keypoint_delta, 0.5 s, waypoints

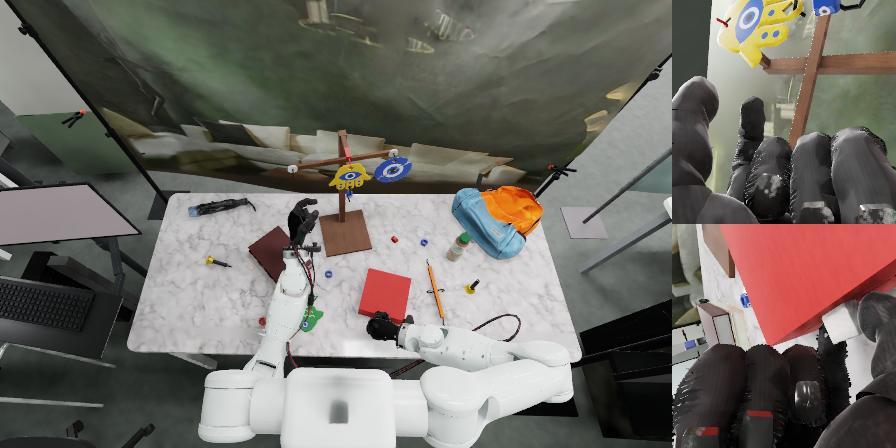R 140 1252 312, 15 84 53, 96 0 -28, 20, tips -20 -151 179, -16 -170 174, -14 -128 91, -2 -131 77, 6 -133 70. L -75 886 563, 62 -77 13, -17 3 99, 23, tips -32 148 194, -15 167 190, -29 126 96, -17 127 82, -2 122 75. Camera 1291, -1 87 49, 100 1 0

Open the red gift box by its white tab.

R502455510503507487488507492t500500500i500500500 L500500500500500504501500496t500500500i500499500
